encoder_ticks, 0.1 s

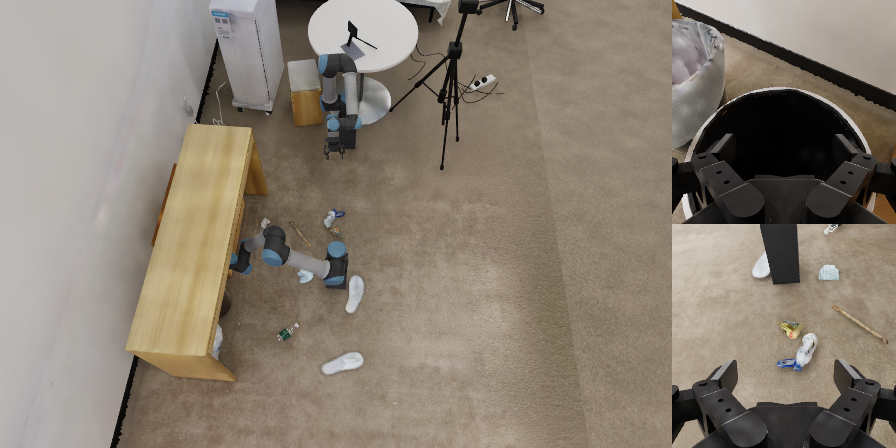R joints -262 -96 -115 -193 -91 -171, 63 -102 458, -11 71 -70, 99 3 -12, 85. L joints 178 -36 89 -186 -62 -26, 810 823 327, 62 44 -64, 58 -81 0, 85. Camera -81 1750 3136, 3 -45 -89, -100 -7 0
-931,961,736,-153,1018,107,85,4074,1637,3060,-71,1339,1749,85

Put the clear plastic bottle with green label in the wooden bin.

-931,961,736,-153,1018,107,85,4091,1626,3073,-66,1325,1759,85
